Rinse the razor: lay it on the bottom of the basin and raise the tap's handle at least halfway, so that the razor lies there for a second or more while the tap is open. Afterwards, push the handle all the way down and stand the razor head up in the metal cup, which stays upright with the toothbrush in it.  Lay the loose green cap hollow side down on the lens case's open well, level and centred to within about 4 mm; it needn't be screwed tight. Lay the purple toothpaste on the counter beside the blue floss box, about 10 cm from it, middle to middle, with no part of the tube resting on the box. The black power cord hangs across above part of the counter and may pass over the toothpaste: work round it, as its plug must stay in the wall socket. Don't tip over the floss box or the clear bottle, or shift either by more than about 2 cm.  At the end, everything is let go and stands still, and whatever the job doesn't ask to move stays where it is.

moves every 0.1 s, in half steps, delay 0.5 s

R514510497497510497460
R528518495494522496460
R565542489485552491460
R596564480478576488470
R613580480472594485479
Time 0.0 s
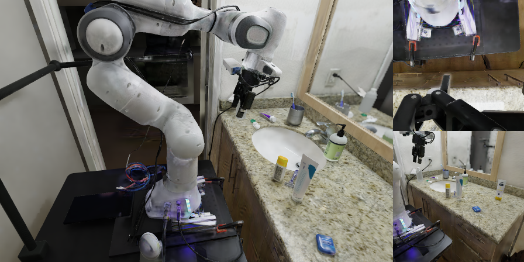C531 R534590427472596496496503600088e442517388

R616588483470602484489
R609584492470602484500
R600580500470602484500
R588572505472596485500
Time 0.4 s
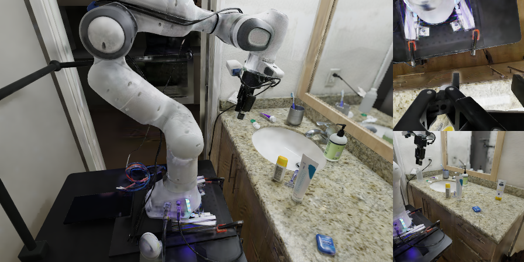C531 R541594426476597497515506599058e445515391

R584566509474592485500
R578556507477584486500
R578550505478578488500
R576546501478572489500
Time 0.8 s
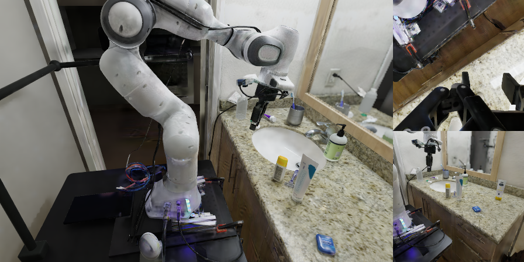C531 R557607425482598494562516577046e455510401

R576544501481570490500
R576544497483566490500
R578544494485562491500
R577544488485558491500
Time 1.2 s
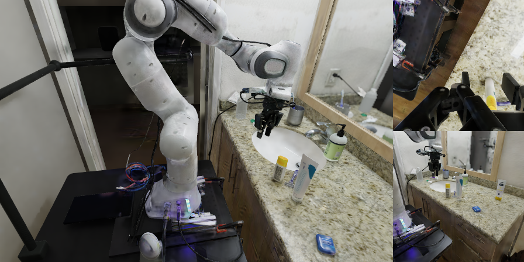C531 R567617426486598489589517542046e467508406

R576542486485554491500
R579542483486552493500
R580542480488548492500
R580542478491546493500
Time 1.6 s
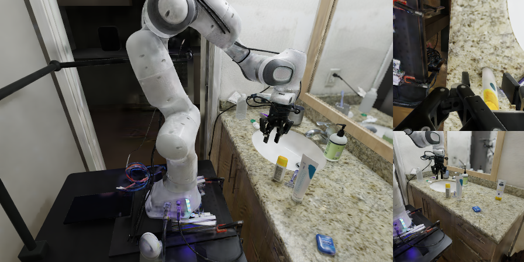C531 R576624425487598485599514509046e479506408

R579542476491546493500
R574540476493542492500
R573538477493538492500
R565532480493534494500
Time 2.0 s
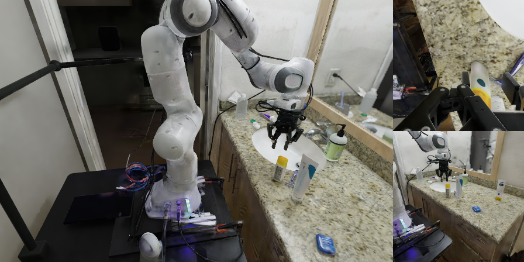C531 R585630421487597480598509483046e493506406

R560528482493530494500
R548520485496526495500
R538516487497522497500
R527508491497514497500
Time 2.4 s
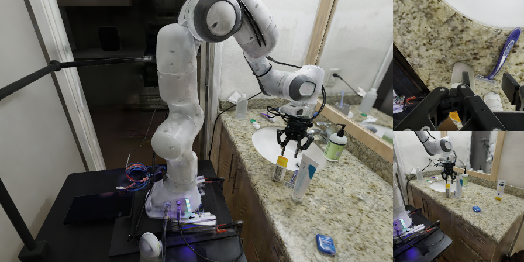C531 R593635417487597478593505465046e504508401

R519500492497510499500
R513496495497506499500
R510494494
R508494493
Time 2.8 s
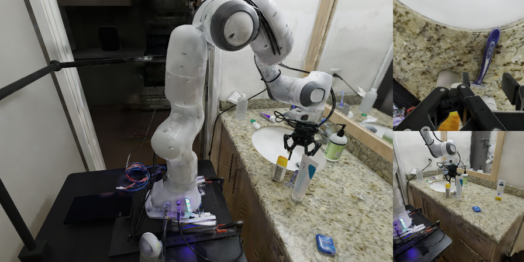C531 R600639415486596477588501452046e514510397

R506494493
R504496494
R503498497
hold
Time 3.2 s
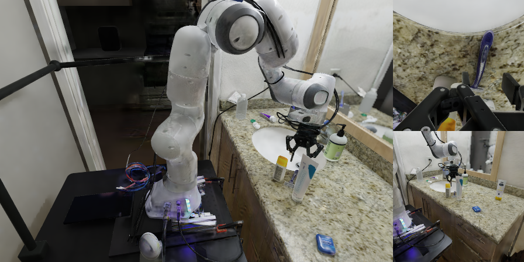C531 R602641415486596478586501449046e516511396

hold
hold
hold
hold
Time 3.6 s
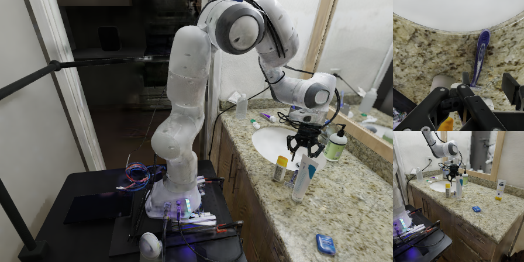C531 R603640414486596477585500448046e516511396

hold
hold
hold
hold
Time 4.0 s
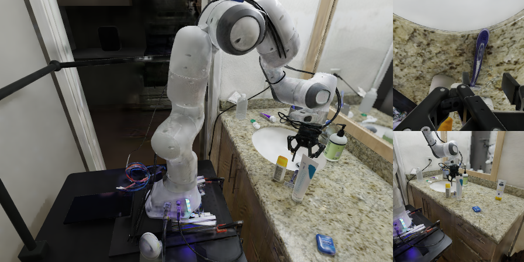C531 R603640414486596477585500448046e517512396

hold
R498516496500506500500
R496534495500512500500
R492564490500518500500
R490590487500520500500
R492590490502514499500
R491580493504508498500
R494552500
R497526503
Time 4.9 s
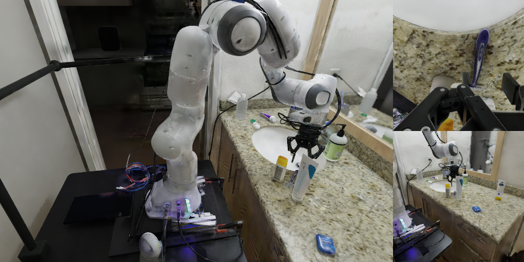C531 R603642413485596476583500445046e518512395

R498510505e496496510
R500502504e490494513
R498500505
R499498507
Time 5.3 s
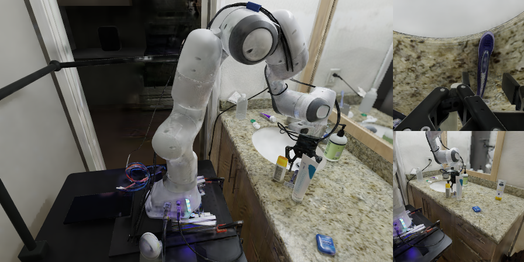C531 R601653411481595477579501439046e525516393

R495496504
R492496501
R491496499
R493496499
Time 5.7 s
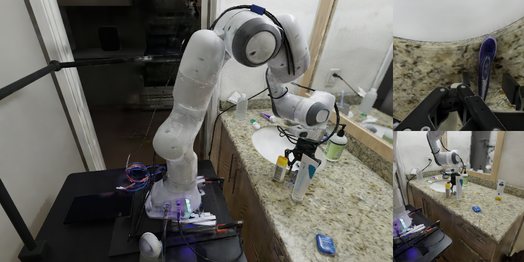C531 R602656411482596477579500439046e527517393

R496498500
hold
hold
hold
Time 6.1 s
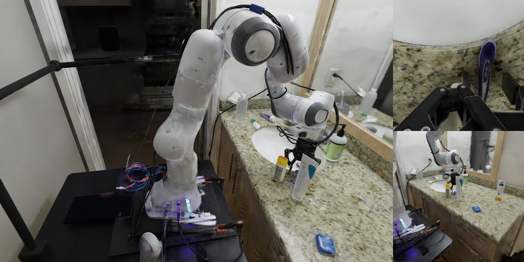C531 R602656411483596478579500438046e526516394

hold
hold
hold
hold
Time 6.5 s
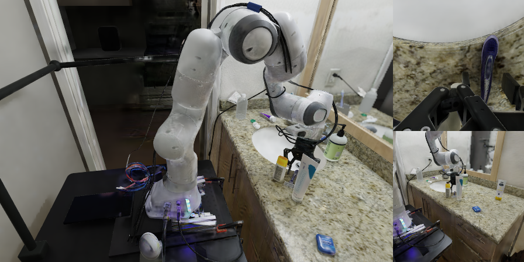C531 R601655411483596478579499438046e525516394

R503502501500500500460
R503502501500500500460
R503502501500500500460
R503502501500500500466
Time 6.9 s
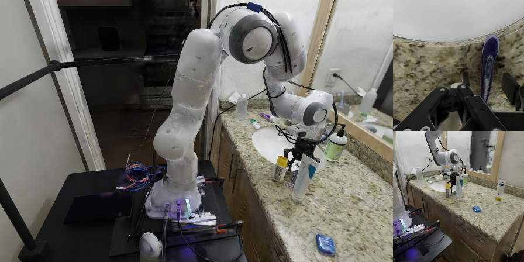C531 R601655411483596478579500439046e525516394

R503490501500500500475
R503476501500500500485
R512456525502490504488
R523436547502478506488
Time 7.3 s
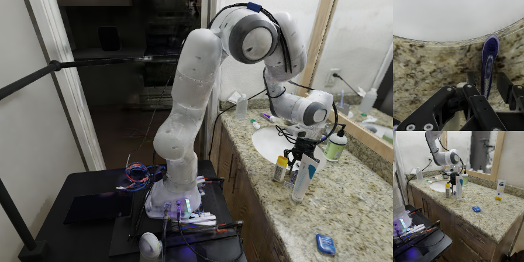C531 R601655411483596478579500439030e525516394

R537430586504462509488
R547432619505448511490e523514536
R540462641503450514490e544528540
R532494651503456514490
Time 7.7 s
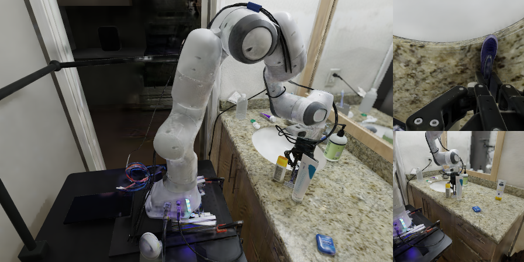C531 R601654412484596479580500440013e524515395

R518538650501468513490
R509570643501478513490
R508598631500478511490
R511612623497478510490
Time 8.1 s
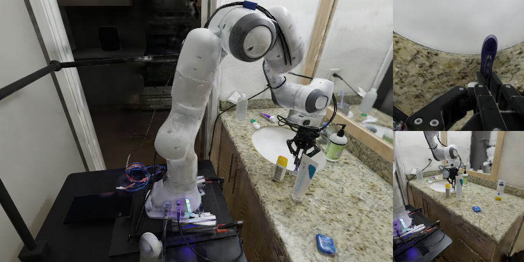C531 R606646424486597478590503456013e525516397

R516626612499470509490
R522636606499464509490e591616564
R528642594502460510490e584622567
R533644586504458509490
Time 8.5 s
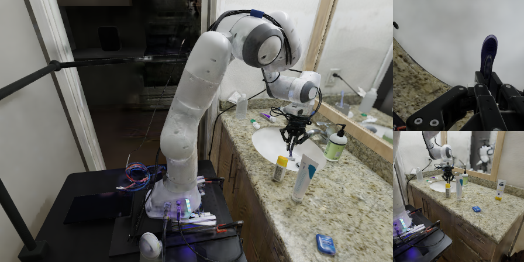C531 R607650450486597479597509476013e533522405

R542628567503464507490
R551612551502472504490
R558586530501484502490
R561566516500492500490
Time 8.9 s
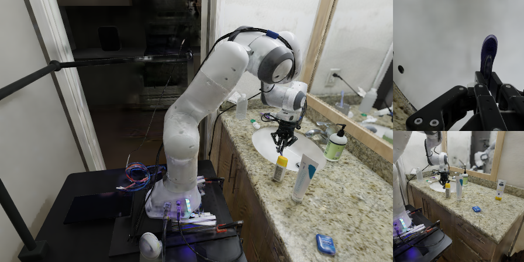C531 R605668467484596477599514493013e545535412

R553544509
R543530504
R530518501
R521510498
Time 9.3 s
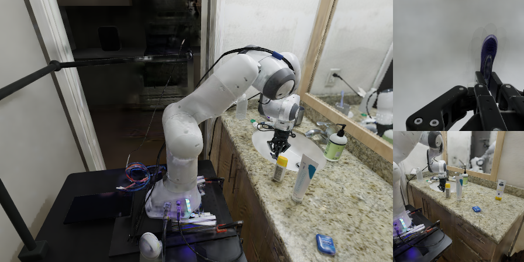C531 R608685475484596477598518510013e553549419

R514504497495498498490
R510504494493498499490
R509502494
R505502496
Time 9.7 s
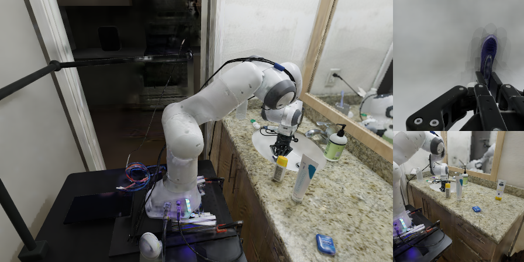C531 R613691477484596478598518511013e556556421

hold
hold
hold
hold
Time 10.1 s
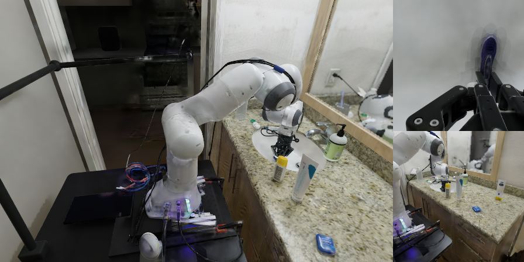C531 R614691477485596477598518512013e556558422

hold
R497498499500502500520
R497498499500502500520
R499486503500502500520
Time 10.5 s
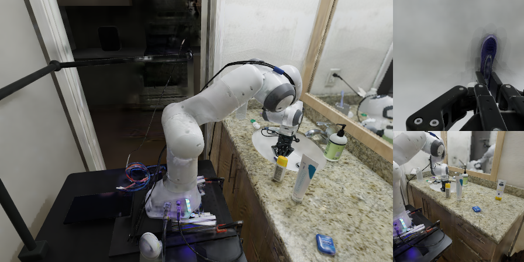C531 R615692477485596475598518512013e556559422

R502474506502502499511
R508444519503500497500
R511416532504500494500
R516388550507500486500
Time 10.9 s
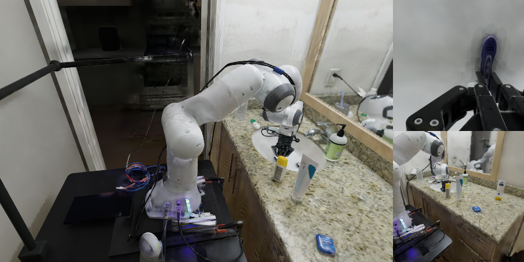C531 R615692477485596475598518512021e556559422

R518372564510500481500
R517366558512500478468
R514368546514500475468
R512374523515500474470
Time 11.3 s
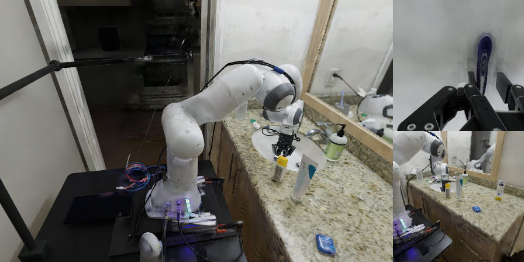C531 R617688478487596476598516512032e555557422

R509378505517498472480
R505382481518498471490e429386458
R503382460518498469500e419380449
R500378442518498469500
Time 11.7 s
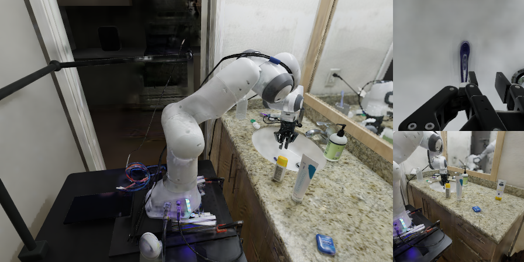C531 R622670489497598481599505512020e551549422

R498376432518500469500
R508392425518500471500
R517412424517500472500
R533442428514500477500
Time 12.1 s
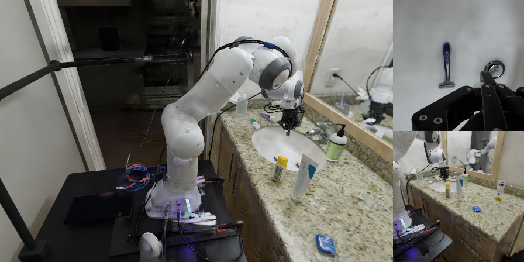C531 R627652492512599490599489513000e544537419

R550466436513498479500
R553486450508496484500
R549498462508494488500
R528502478506494493500
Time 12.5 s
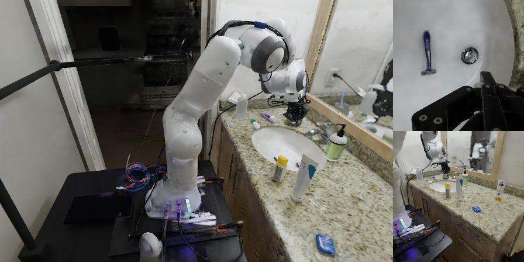C531 R633635484527596498596473511000e536526413

R512504493505494496500
R504504500503494497500
R501504502501494497500
R501504502502494499500
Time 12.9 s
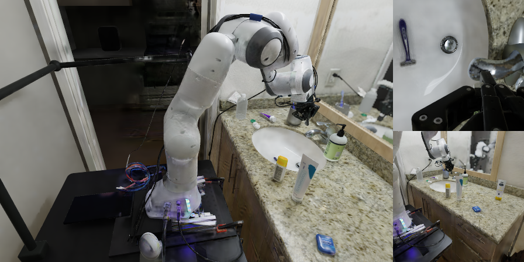C531 R640630477535594501593465508000e532522409

R499504503504494498500
R499504503502494499500
R497504499
R498502496
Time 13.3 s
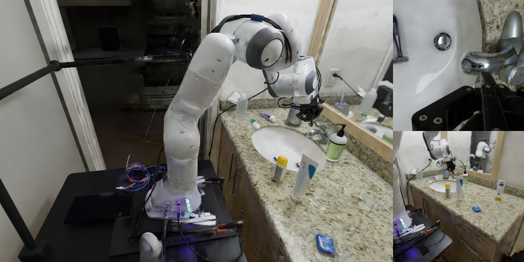C531 R643630475537593502593463508000e533522408

R498500496
hold
hold
R496498502
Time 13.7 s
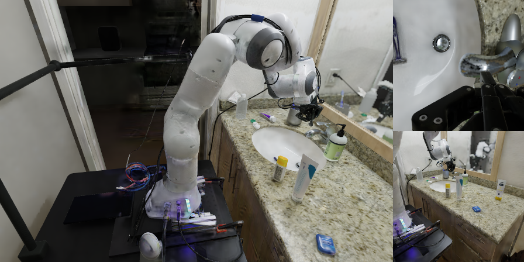C531 R643631475537593503592463509000e533523408

R496498502
hold
hold
hold
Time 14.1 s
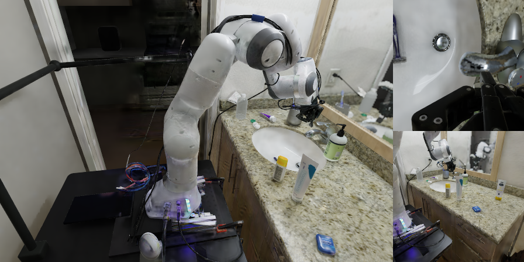C531 R643631475537593504592463510000e533523408

hold
R506498500
R515498500
R532496504
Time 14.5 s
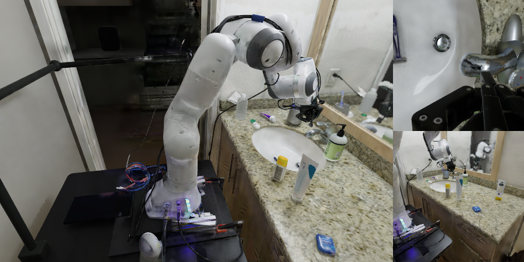C531 R643631475537593504592463510000e534523408

R550492506
R558486509
R560484510
R559484513
R557484513
R555486514
R551492514
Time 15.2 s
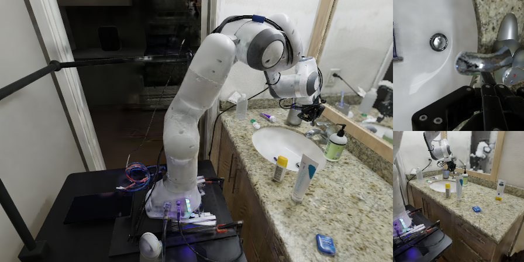C531 R646630475538592504592462510000e534523408

R541500511
R531504511
R523508510
R521510509
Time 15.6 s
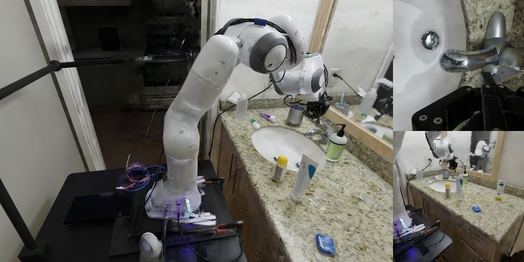C531 R652626475538592503592462511000e536525408

R512504508
R505496507
R499474507
R495452504
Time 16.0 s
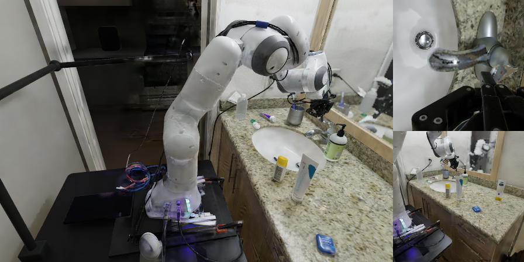C531 R654624475538592504592462510000e538526408

R517446504
R538444502
R550462501
R556480505
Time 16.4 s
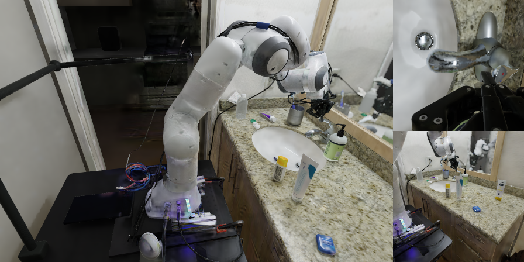C531 R655624476538593504592462510000e538527408

R542498509
R529508512
R514508514
R507504512
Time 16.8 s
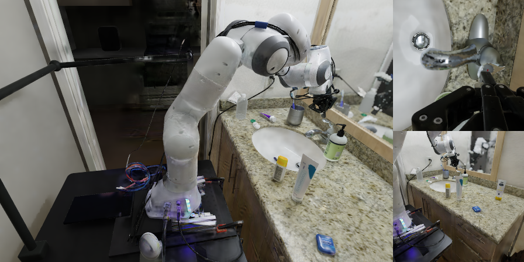C531 R658617476538592504592462510000e539527408

R505498511
R504496509
R503498507
R502500504
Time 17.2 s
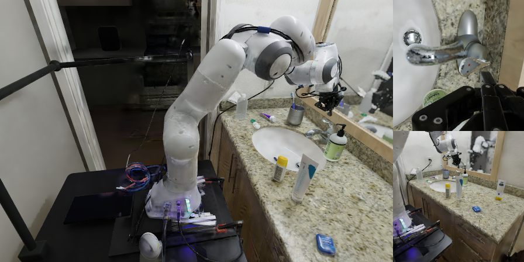C531 R663617476538592504592462510000e541529409

hold
R501502497
R502502495
R501500497
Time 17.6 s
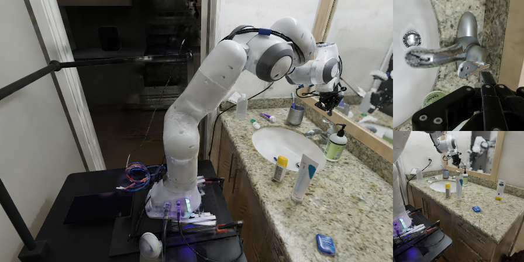C531 R663616477537593504592463510000e542530409

hold
hold
hold
hold
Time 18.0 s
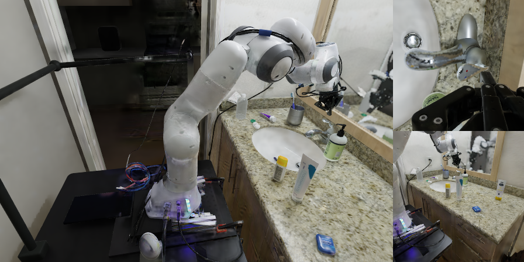C531 R663617477537593504592463510000e542531410

hold
hold
R492510497
R486520497
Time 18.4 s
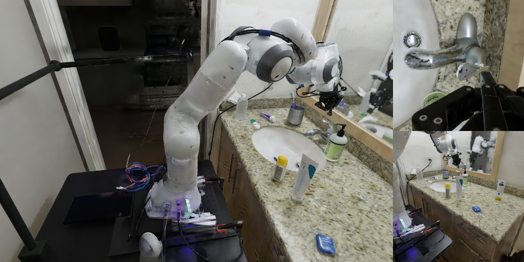C531 R663617477537593504592463510000e542531410

R472534496
R462546496
R455544495
R449536493
R450528488500504496500
R444534484
R446536485
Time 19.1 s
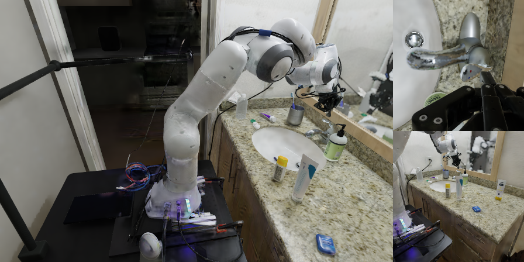C531 R662619477536593503593464511000e542531410

R453534485
R462530487
R471524488
R476520488
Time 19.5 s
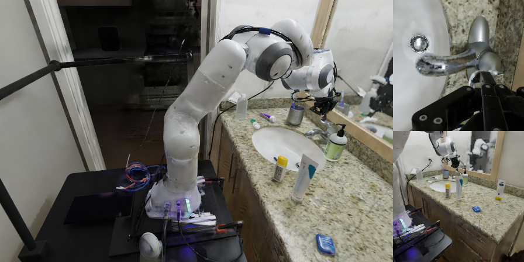C531 R658624478536593505592463511000e541529410

R480518489
R471504488
R462490487
R437476484
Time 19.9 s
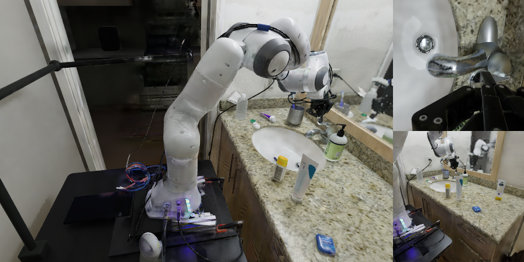C531 R655626477536593505593464511000e539528409

R418462484
R404484470503500501500
R395510454506500504500
R399558427509500507500
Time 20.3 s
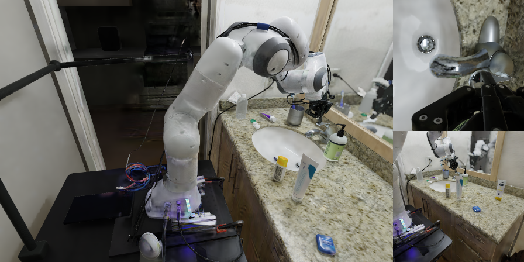C531 R653626477537593504592463510000e537526409

R407596404513500510500
R417618409516498513538
R425626423518494517538
R435630464524492522536
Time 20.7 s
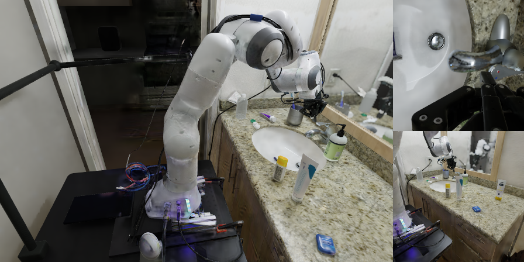C531 R643625474536593504592463511000e532521407

R445636503531490528527e575554456
R452648535542488539518e607588435
R458660550549486545509
R471652557547488541500
